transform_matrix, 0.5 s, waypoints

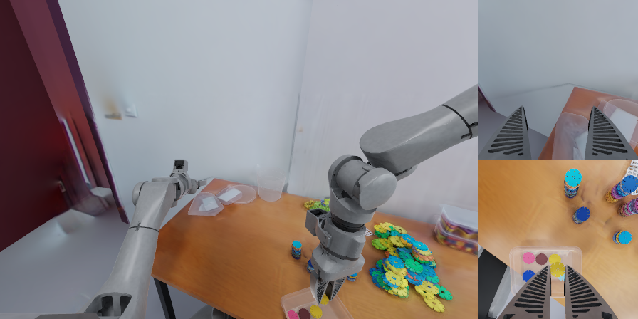R 45 -186 73, 0 0 -100, 26 -97 0, 25. L 508 233 117, 88 1 -47, 1 -100 -1, 119. Base. Camera -240 25 584, 90 -1 -43, -1 -100 0
right matrix: 0.967 0.256 -0.005 0.045 0.256 -0.967 -0.004 -0.186 -0.006 0.003 -1.000 0.073; gripper: 0.025
left matrix: 0.467 0.008 0.884 0.508 -0.002 -1.000 0.010 0.233 0.884 -0.006 -0.467 0.117; gripper: 0.119
base: 0.000 0.000 0.000

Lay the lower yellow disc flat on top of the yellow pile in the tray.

right matrix: 0.968 0.252 -0.001 0.041 0.252 -0.968 0.007 -0.181 0.000 -0.007 -1.000 0.068; gripper: 0.021
